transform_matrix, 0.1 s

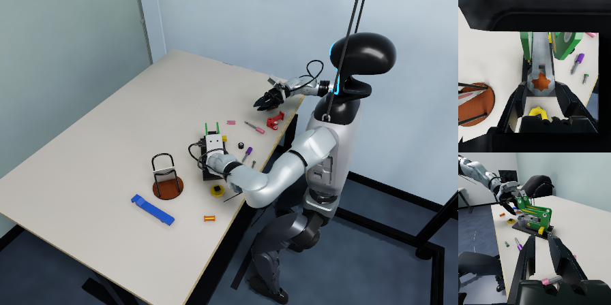R 273 -109 143, 44 88 -17, 89 -45 0, 20. L 294 145 80, 44 -58 -68, -79 -61 1, 46. Camera -94 711 843, 35 -59 -73, -86 -52 1
right matrix: 0.077 0.894 0.442 0.273 0.156 -0.448 0.880 -0.109 0.985 0.001 -0.174 0.143; gripper: 0.020
left matrix: 0.426 -0.790 0.442 0.294 -0.535 -0.614 -0.580 0.145 0.730 0.010 -0.684 0.080; gripper: 0.046

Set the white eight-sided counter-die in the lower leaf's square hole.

right matrix: 0.077 0.893 0.442 0.273 0.156 -0.449 0.880 -0.109 0.985 0.001 -0.174 0.143
left matrix: 0.432 -0.785 0.444 0.298 -0.533 -0.619 -0.576 0.141 0.727 0.012 -0.686 0.078; gripper: 0.000
